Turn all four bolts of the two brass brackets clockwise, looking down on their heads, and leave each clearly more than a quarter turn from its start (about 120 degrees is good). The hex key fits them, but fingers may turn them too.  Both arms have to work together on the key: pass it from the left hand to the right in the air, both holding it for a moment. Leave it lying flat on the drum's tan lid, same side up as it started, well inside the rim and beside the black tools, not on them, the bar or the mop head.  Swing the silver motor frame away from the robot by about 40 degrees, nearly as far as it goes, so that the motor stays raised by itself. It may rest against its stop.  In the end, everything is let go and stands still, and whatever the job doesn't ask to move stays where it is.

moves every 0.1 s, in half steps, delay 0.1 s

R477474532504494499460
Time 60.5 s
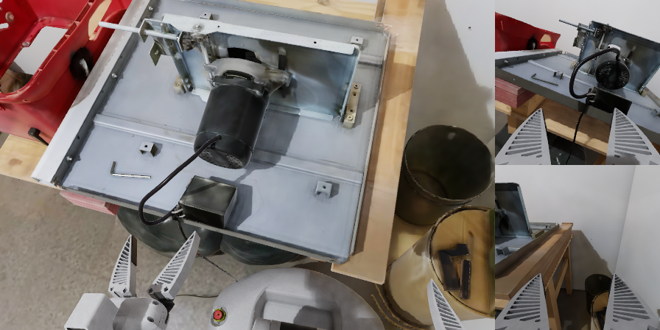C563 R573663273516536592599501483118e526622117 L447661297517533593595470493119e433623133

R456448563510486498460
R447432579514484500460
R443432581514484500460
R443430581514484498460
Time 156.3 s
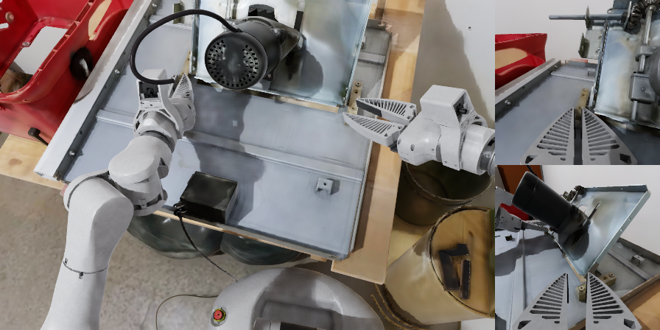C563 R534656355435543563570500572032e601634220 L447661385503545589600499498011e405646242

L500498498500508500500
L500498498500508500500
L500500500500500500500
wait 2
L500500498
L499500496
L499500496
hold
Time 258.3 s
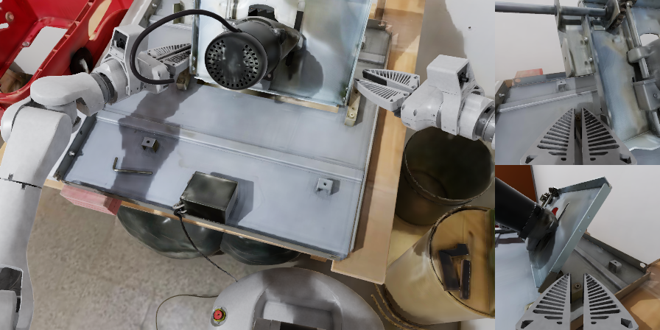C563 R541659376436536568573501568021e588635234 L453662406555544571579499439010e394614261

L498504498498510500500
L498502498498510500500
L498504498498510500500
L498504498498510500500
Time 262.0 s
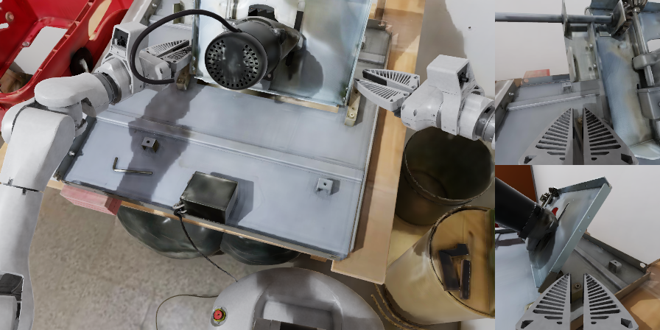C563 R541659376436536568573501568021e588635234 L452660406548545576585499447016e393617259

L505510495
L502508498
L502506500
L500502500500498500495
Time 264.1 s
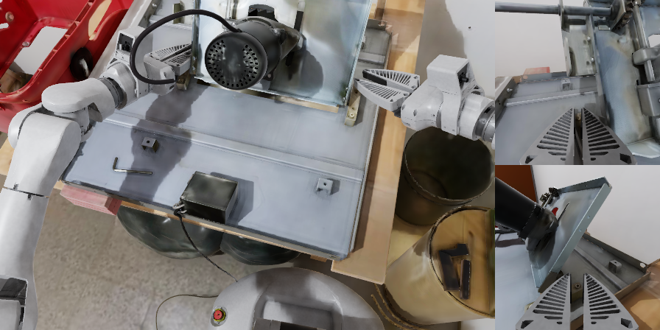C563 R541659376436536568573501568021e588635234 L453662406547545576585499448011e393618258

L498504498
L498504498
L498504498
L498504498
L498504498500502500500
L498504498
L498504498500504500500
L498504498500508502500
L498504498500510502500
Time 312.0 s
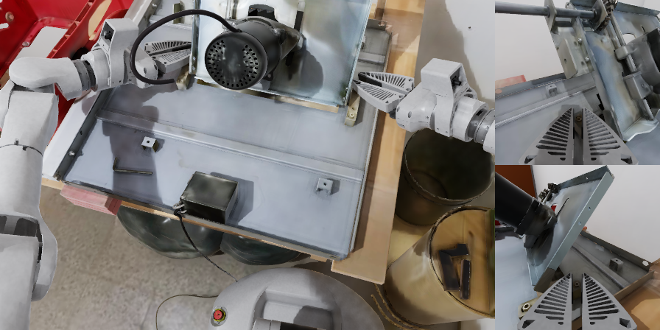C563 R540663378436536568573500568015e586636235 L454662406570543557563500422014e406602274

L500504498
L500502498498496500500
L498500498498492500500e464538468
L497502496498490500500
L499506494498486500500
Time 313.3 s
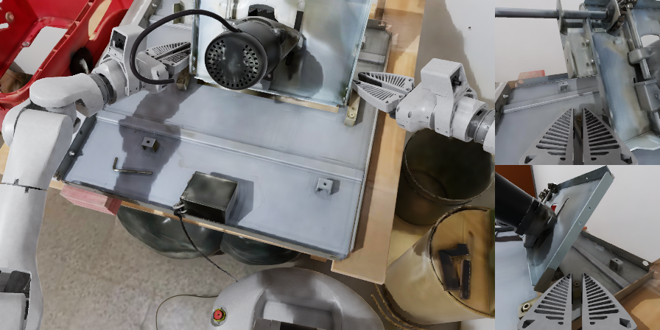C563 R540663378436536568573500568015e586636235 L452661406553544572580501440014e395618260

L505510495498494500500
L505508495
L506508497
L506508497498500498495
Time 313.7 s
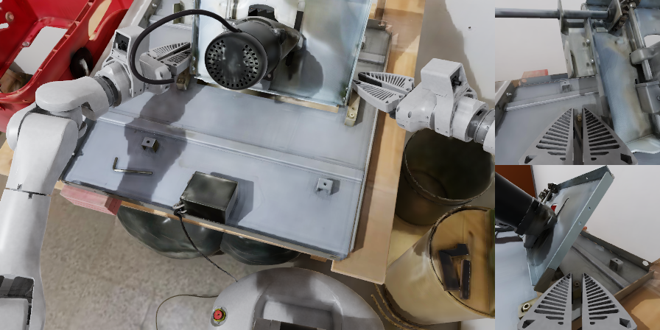C563 R540663378436536568573500568015e586636235 L452661406550544575583501444014e395621258

L506508497498500498495
L502508498498500498495
L500508498500500498495
L500508498500500500495
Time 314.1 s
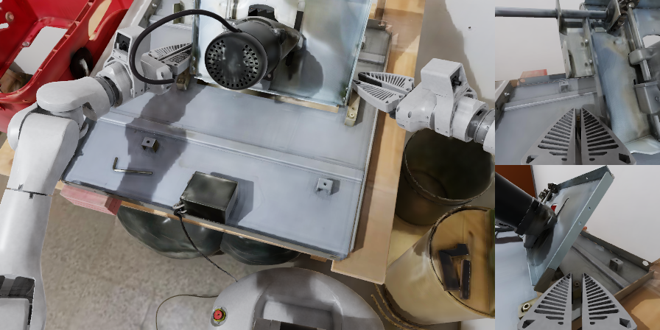C563 R540663378436536568573500568015e586636235 L453661406551543575583500444007e395621258

L500508498498500500495
L500508498498498500506
L500508498
L500508498
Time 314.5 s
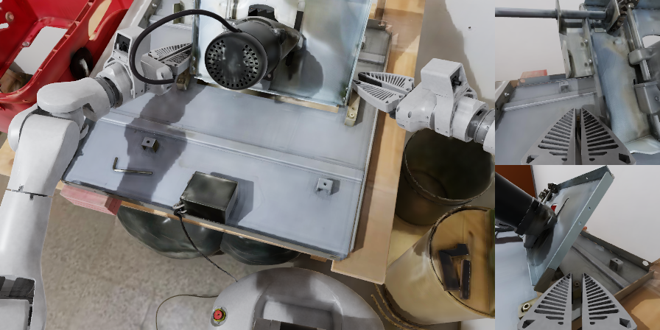C563 R540663378436536568573500568015e586636235 L453661406550543575583501444006e395621258

L500508498
L500508498
L500508498
L500508498
L500508498
L500508498
L500508498498502498500
L500508498
L500508498498504500500
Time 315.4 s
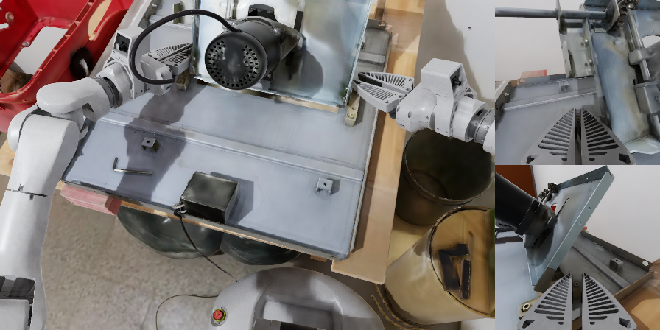C563 R540663378436536568573500568015e586636235 L453661406551543575583500444006e395621258

L500508498498506500500
L500508498498508500500
L500508498498508500500
L500508498498508500500
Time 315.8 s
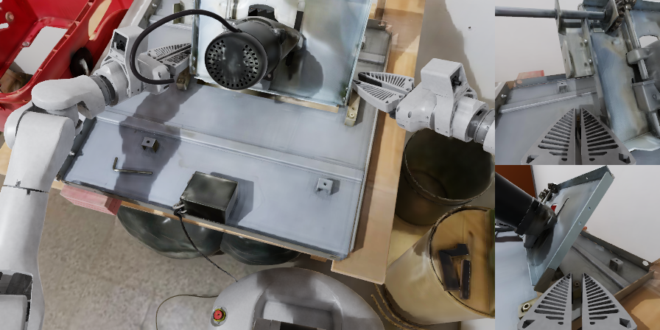C563 R540663378436536568573500568015e586636235 L453661406554543572580500440006e395619259

L500508498498510500500
L500508498498510500500
L500506498498508500500
L500508498498508500500
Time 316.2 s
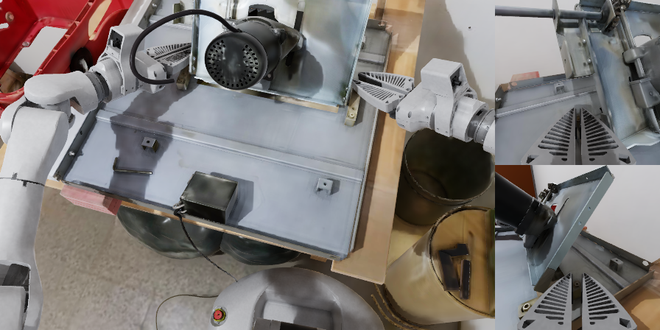C563 R540663378436536568573500568015e586636235 L453661405559543568576500435006e396616262

L500508498498510502500
L500506498498510500500
L500506498498508500500
L500508498498508500500
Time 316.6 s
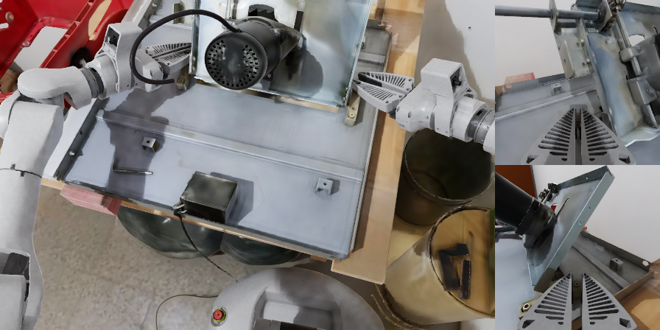C563 R540663378436536568573500568015e586636235 L454661405563543564571500430006e398612265

L500508498498510500500
L500506498498510500500
L500506498498508500500
L500508498498508500500
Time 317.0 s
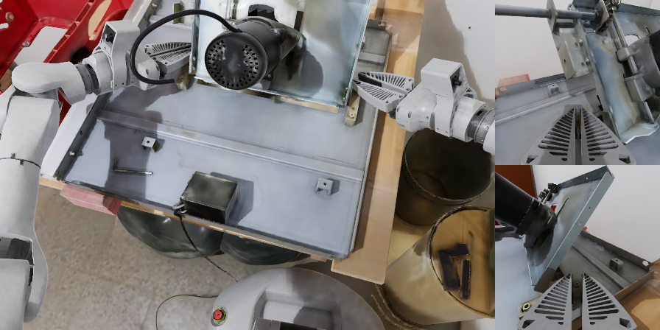C563 R540663378436536568573500568015e586636235 L454661405568543560566500425006e401608269

L500508498498508502500
L500506498
L500506498
L500508498
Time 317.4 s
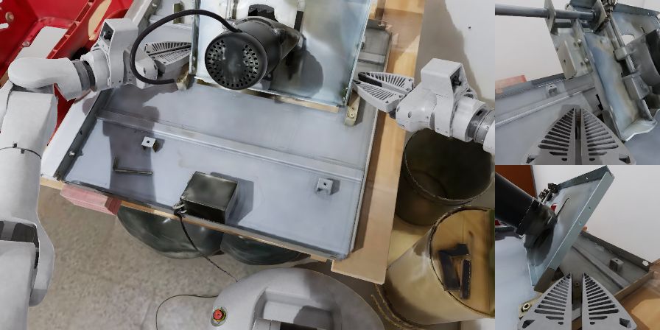C563 R540663378436536568573500568015e586636235 L454661405570543557563500423006e404604273

L500508498e514486512
L500508498e514486512
L500500500500500500500
L500500500
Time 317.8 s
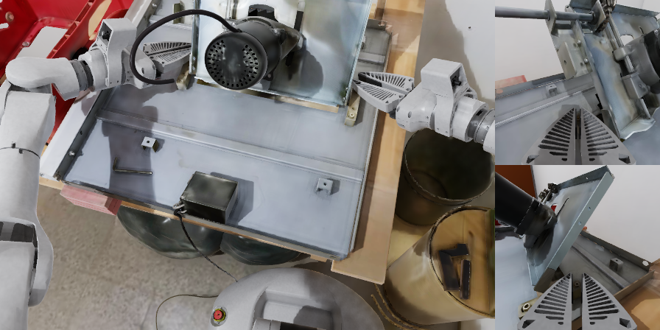C563 R540663378436536568573500568015e586636235 L453661405570543557563500422006e404604273

L498498498
hold
hold
hold
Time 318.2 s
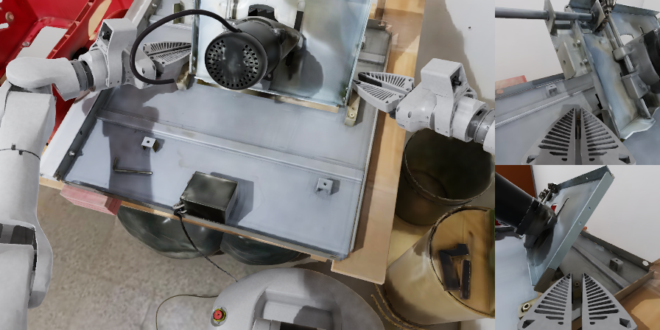C563 R540663378436536568573500568015e586636235 L453661405570543557563501422006e403605272

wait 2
R502500498
R502502498
R504506497
R504504499
R504504499
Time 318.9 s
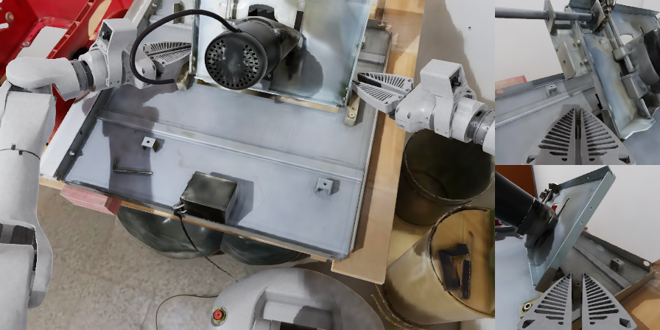C563 R540663377436536568573500568015e586636235 L453661405570543557563501422006e403605272

R504504499500502500495
R506504499500502500495
R506504501500502500494
R506504501498502498495
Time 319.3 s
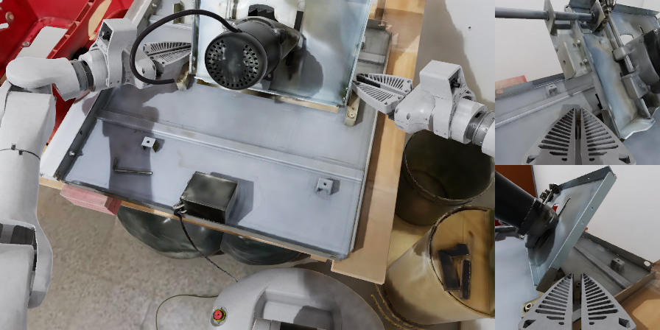C563 R540663377436535568573500568012e586636234 L453661405570543557563501422006e403605272

R506504501498502498495
R506504501500500500506
R506504501
R506504501
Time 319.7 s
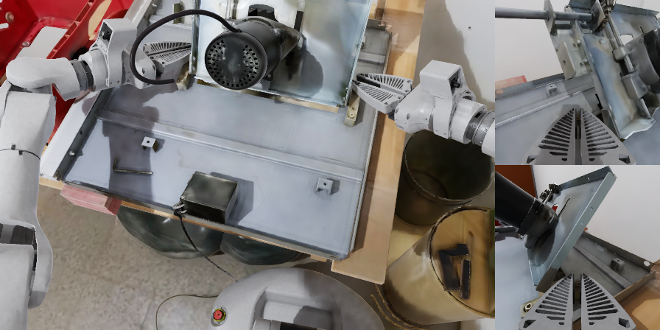C563 R540663377436535568573500568011e586636234 L453661405570543557563501422006e403605272

R506504501
R506504501
R506504501
R506504501
R507504503498502498500
R507506503498504498500
R507506503498506498500
R506504501500508498506
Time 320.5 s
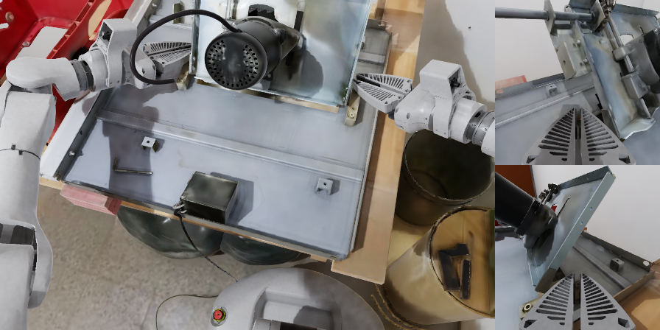C563 R540663377436535569573500568009e586636234 L453661405570543557563501422006e403605272

R506504499500508500500
R506506499498510500500
R504506499498510500506
R504504499498510500500
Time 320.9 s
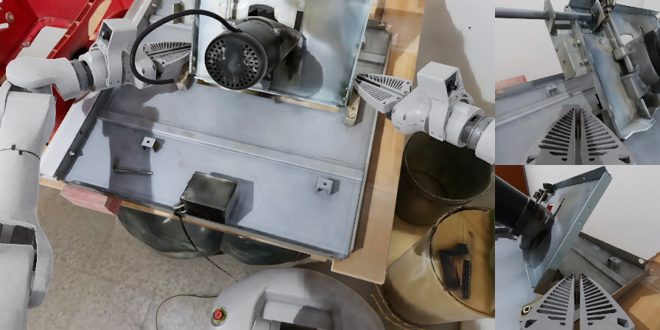C563 R540663378440535572577500564006e586638232 L453661405570543557563501422006e403605272

R504504499498510500500
R504504497500510500500
R504504497500508500500
R504504497498508500500
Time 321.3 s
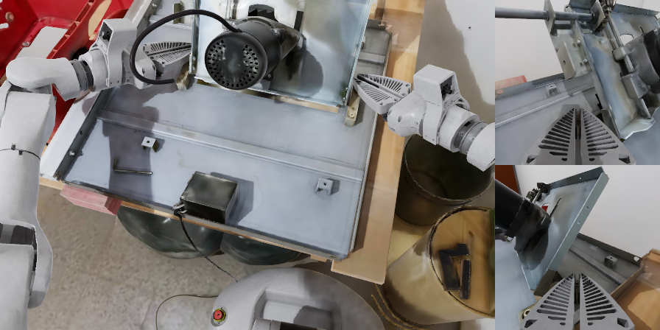C563 R540663378446535576582500558006e586641229 L453661405570543557563501422006e403605272

R504504499498510500500
R502504500498510500500
R502504500498510500500
R504504499500510500500
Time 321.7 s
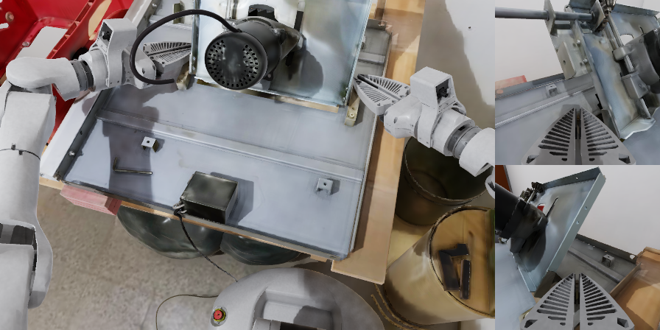C563 R541663378451536579585500553006e585643227 L453661405570543557563501422006e403605272

R504504499500510500500
R504504499498510500500
R502504500498510500500
R502504500498510500500
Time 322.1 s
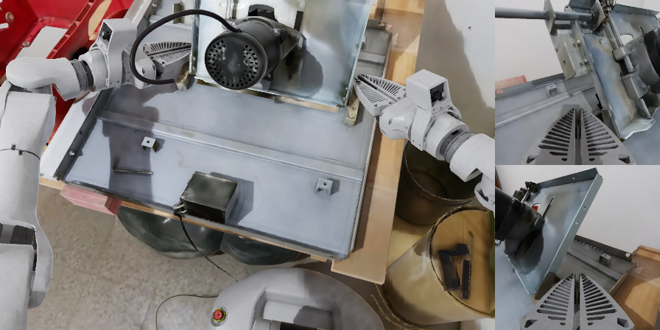C563 R541663378456535582588500547006e583645225 L453661405570543557563501422006e403605272

R504504499500510500500
R504504499500510500500
R502504500498510500500
R502504500498510500500
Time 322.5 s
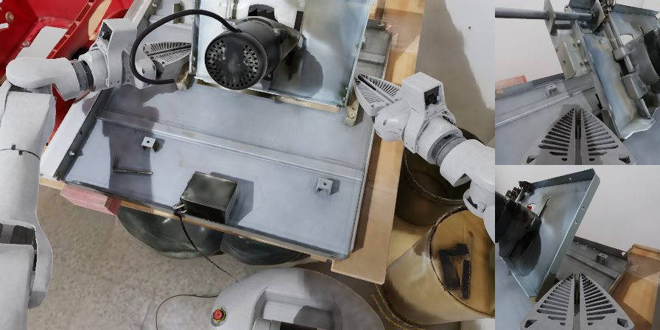C563 R541663378461535585591500541006e581647223 L453661405570543557563501422006e403605272

R504504499498510500500
R504504499500510500500
R504504499500510500500
R504504499498510500500
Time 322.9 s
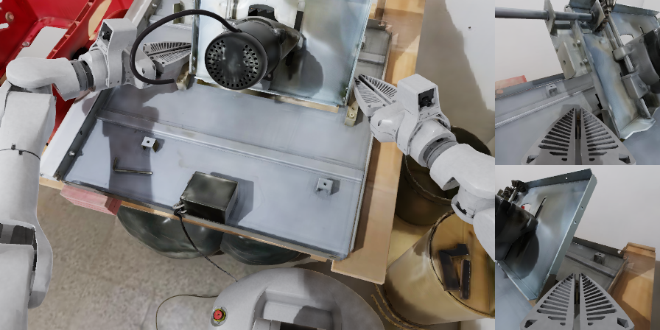C563 R541663378467535588594500535006e579649222 L453661405570543557563501422006e403605272

R502504500498510500500
R504504499498510500500
R504504499500510500500
R504504499500510500500
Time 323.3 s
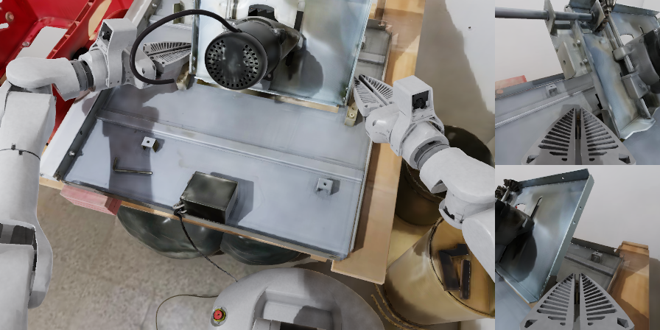C563 R541663378473535589596500529006e576651222 L453661405570543557563501422006e403605272

R504504499498510500500
R502504500498510500500
R502504500498510500500
R504504499500510498500
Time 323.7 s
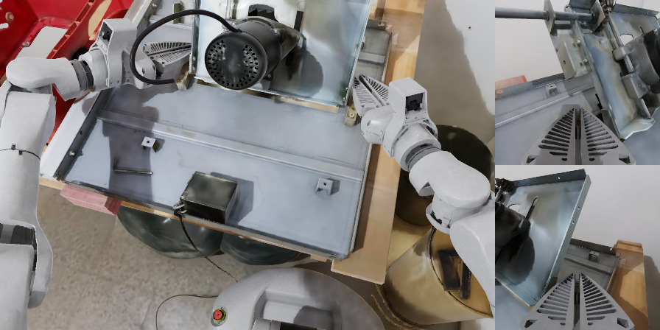C563 R541663378478535591597501524006e573652221 L453661405570543557563501422006e403605272

R504504499500508498500
R504504499500506500500
R504504499498506500500
R504504499e484504501
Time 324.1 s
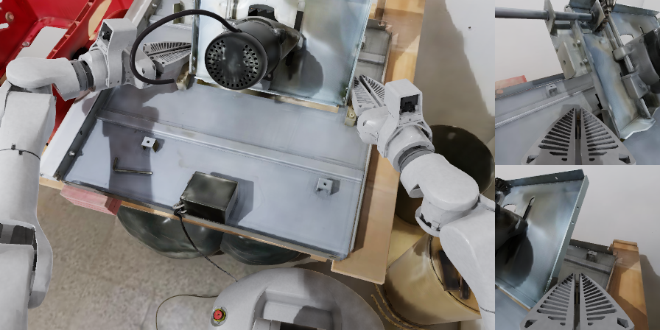C563 R541663378483535592598500518006e569653221 L453661405570543557563501422006e403605272

R502504500
R502504500
R504504499
R504504499
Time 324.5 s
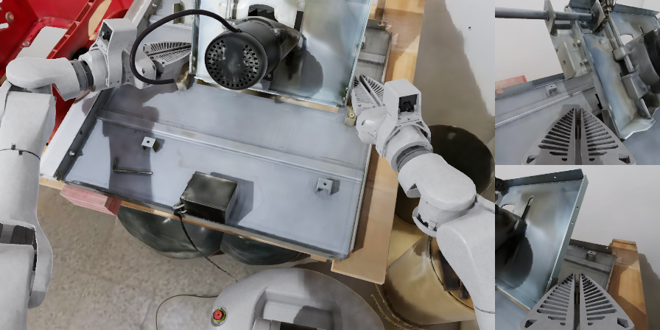C563 R541663378484536592599501517006e568654221 L453661405570543557563501422006e403605272

R504504499
R504504499
R504504499
R504504499
R504504499500502498514
R504504499500502498510
R500502500500500500505
R496498501
R498494500
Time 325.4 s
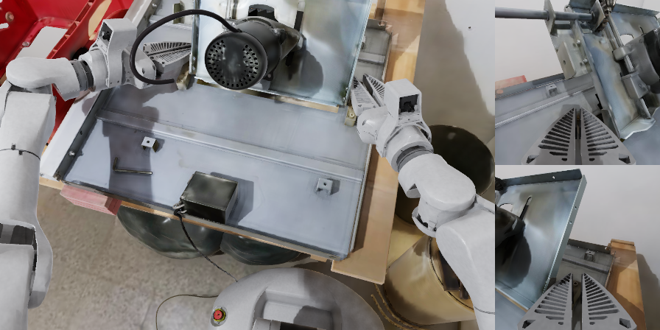C563 R542663378485536592599500516014e568654221 L453661405570543557563501422006e403605272

R500488502
R498486502500496500500
R500484502500492500500
R503484504500486500500
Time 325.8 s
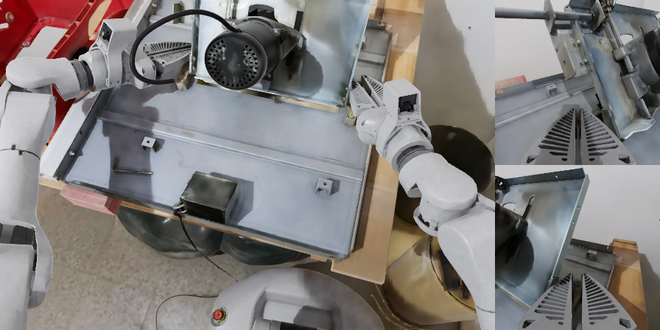C563 R541663377482537591598500519014e569653222 L453661405570543557563501422006e403605272

R505486505502482500500
R505486505502476502500
R507488505502470500500
R509488506502470500500
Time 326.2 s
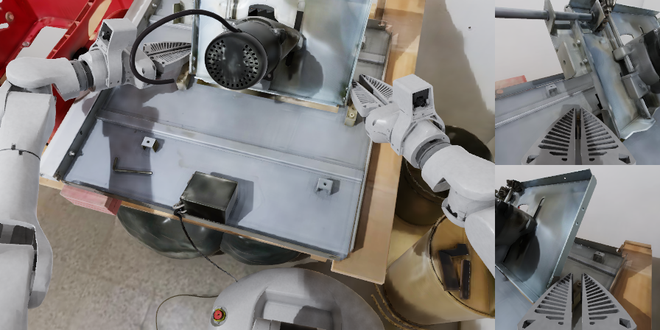C563 R540662377468537587594501534014e576650223 L453661405570543557563501422006e403605272

R509488506504470499500
R507488507504470499500
R507486507502470500500
R505484505502474500500
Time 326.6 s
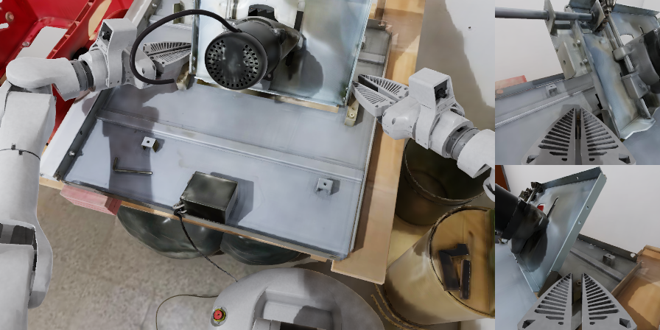C563 R540663377448536578584502555015e584643227 L453661405570543557563501422006e403605272

R503484506504478499500
R501488506504484499500
R501492506502488500500
R501494508502494500500
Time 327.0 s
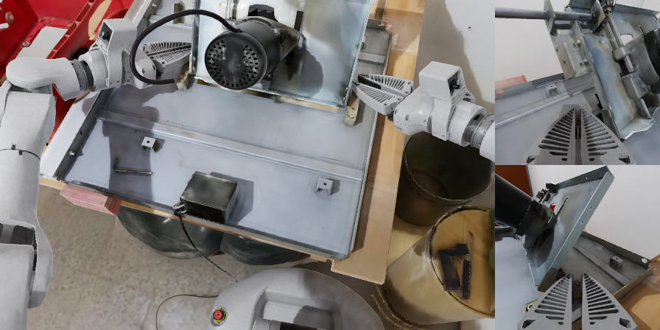C563 R540663376438536569575501566015e586638233 L453661405570543557563501422006e403605272

R501498508
R501500506
R501500504
R502502502
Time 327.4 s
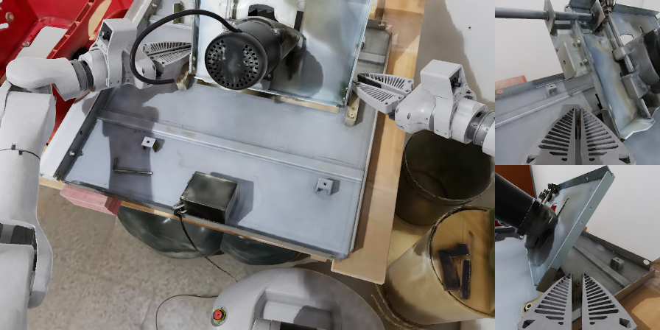C563 R540663377436536568573501568015e585636234 L453661405570543557563501422006e403605272

R502506502
R502504502
R502504502
R502504502500500498495
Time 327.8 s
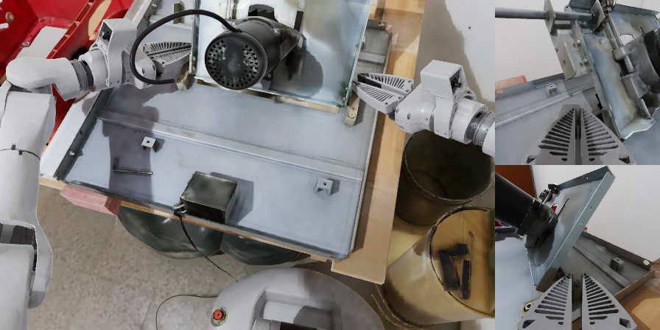C563 R540663377436535568573501568015e585637234 L453661405570543557563501422006e403605272

R502504502500502498495
R502504502500502498494
R502504502500502498495
R502504502500500500495
